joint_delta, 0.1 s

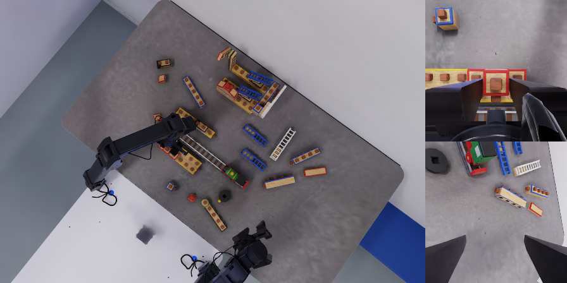R joints -14 53 48 -44 -12 97, 271 -329 183, 65 7 -76, 74 -31 60, 76. L joints -27 123 106 -90 8 -24, 301 136 97, -34 0 -94, 1 100 -1, 31. Camera 296 -116 1526, 10 9 -99, 61 -79 -1

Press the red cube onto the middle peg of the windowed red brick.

L499501490511496499469
